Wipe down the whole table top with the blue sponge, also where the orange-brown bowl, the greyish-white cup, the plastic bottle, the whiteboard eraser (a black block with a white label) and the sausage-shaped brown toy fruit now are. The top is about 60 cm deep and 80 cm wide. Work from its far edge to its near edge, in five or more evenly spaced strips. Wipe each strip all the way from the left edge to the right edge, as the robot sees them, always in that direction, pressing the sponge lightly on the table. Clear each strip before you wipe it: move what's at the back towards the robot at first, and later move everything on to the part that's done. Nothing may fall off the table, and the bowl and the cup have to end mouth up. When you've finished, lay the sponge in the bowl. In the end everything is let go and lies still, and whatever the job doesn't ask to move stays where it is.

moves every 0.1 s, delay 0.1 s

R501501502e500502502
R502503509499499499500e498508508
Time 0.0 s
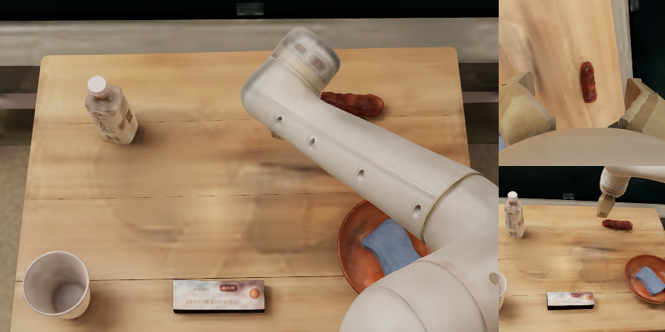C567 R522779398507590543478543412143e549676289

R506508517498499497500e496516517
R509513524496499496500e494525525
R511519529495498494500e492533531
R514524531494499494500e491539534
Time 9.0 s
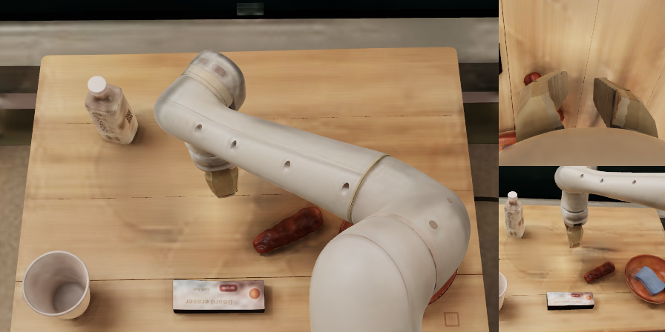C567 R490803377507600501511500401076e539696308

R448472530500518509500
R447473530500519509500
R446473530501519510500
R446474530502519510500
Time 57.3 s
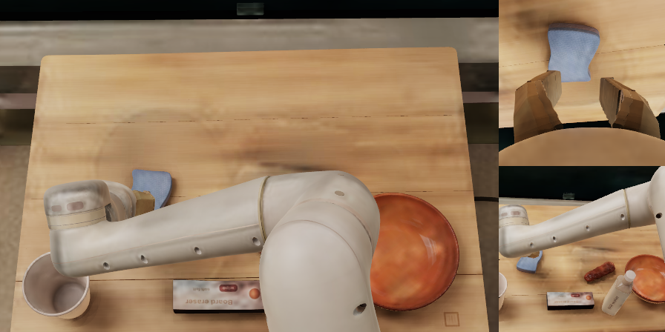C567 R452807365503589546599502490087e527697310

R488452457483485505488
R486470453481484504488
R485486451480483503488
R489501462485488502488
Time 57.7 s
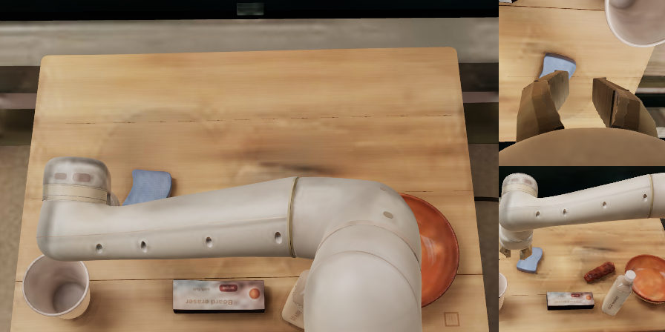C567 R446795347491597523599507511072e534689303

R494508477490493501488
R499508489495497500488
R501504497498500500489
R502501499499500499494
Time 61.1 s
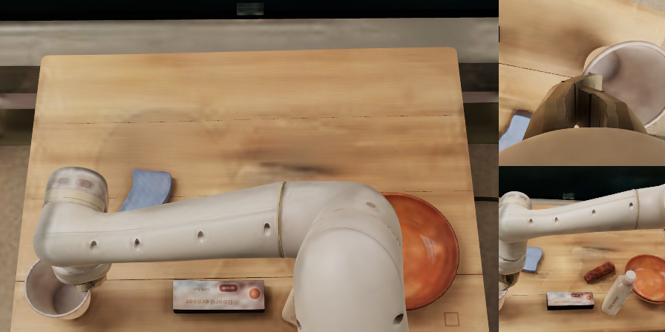C567 R441810331488599497596512527006e532700309

R498495500500500500495
R499491500
R498480500
R498471501
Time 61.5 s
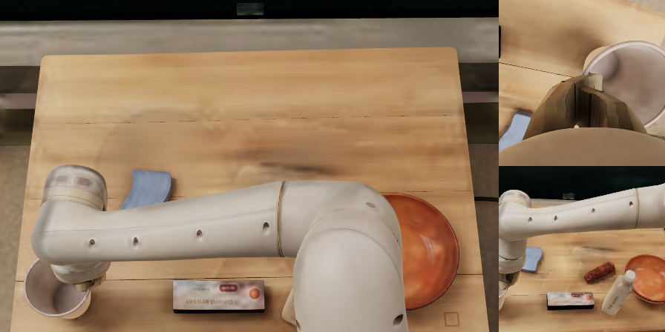C567 R441808330489599497596512527006e532699309

R499474502
R500482502
R500491501
R499495501
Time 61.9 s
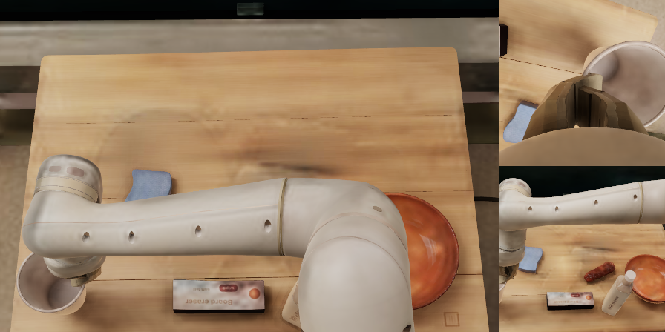C567 R441800330489599497596512527006e533695307

R500497501
R500498501
hold
hold
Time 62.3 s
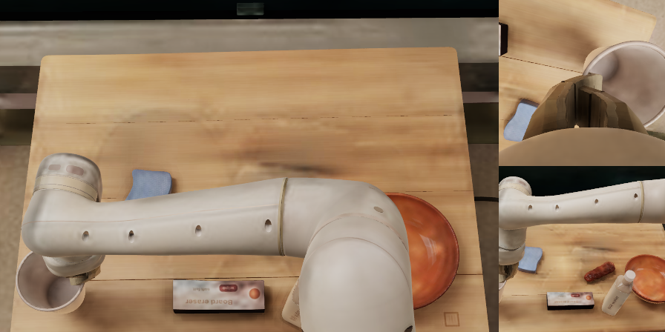C567 R441799331488599497596512527006e533695307

hold
R500500511500504501495
R500500521500507501495
R502502544500515500495
R502504560500521499495
R500505568500523499495
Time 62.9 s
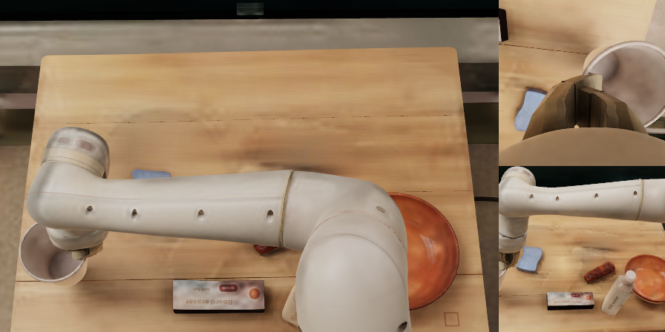C567 R442798347487599500599513507006e531698309

R499506570500523500495
R498508571500524500495
R499510570499524499495
R498515564499522499495
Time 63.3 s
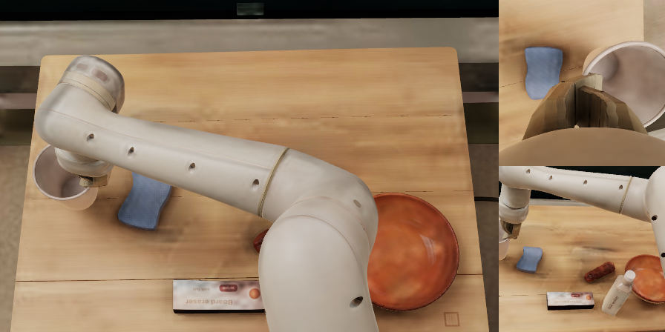C567 R443799373488599504596513477006e524705315

R497519560500520500495
R497523541500514500495
R496524524499509499495
R497520510499504499495
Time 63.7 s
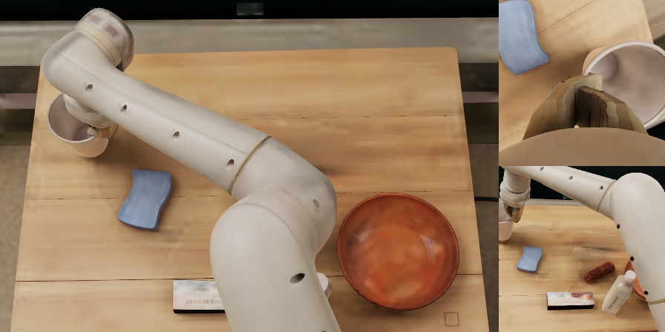C567 R443805394489599507588513454006e513716321

R497515503
R499508501500500500540e495499501
R499504501500500500540e495496500
R499502500500500499536
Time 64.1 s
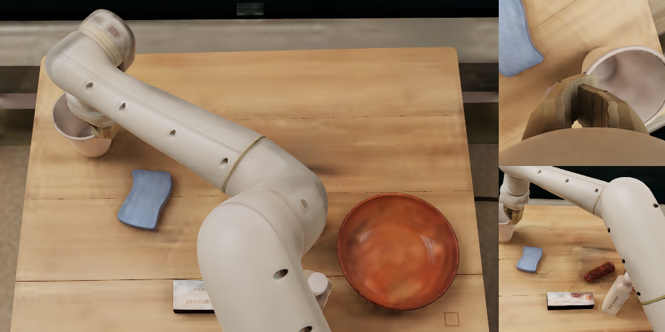C567 R443809397489599506586513451034e510719322

R498501499500500499516
R498501498
R499501499
hold
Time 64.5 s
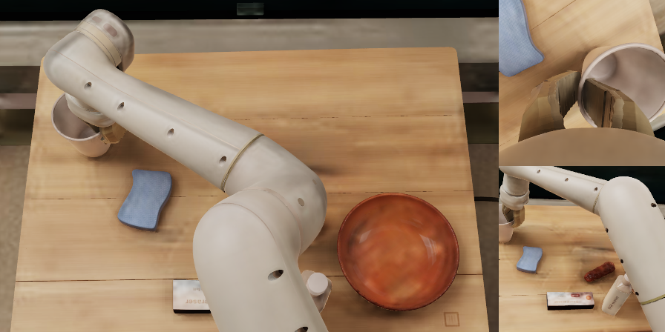C567 R442809396490599506587512451049e510717322

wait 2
R501492498
R502484497500501500500
R511469485500507500500
R522460473499513499500
R533457465500517499539
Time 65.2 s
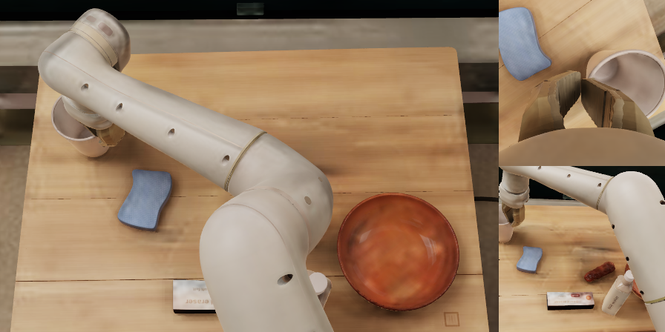C567 R445800390492599506582510443049e515710318

R537461460500519499539
R541471455499520499525
R542478453499521499507e542459467
R543493452499522498500e539465468
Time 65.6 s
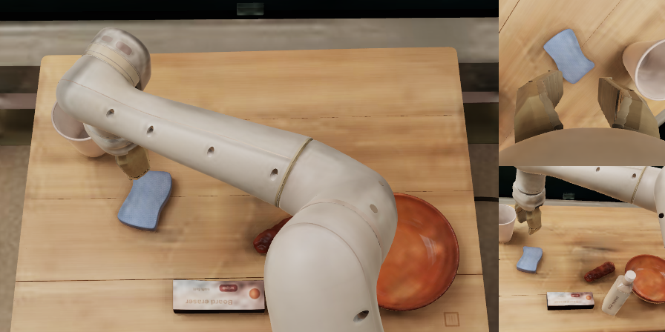C567 R459790370495600505561507421087e531695308

R544503453499522498500
R541518453498520499500
R539526455498519499500
R536536458498518499500
